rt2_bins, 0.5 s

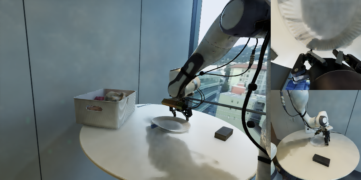R 461 -314 10, -1 -31 -95, 100 -1 -1, 87. Camera 35 477 339, 74 -65 -16, -66 -75 3

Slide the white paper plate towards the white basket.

0 128 131 128 127 129 128 1
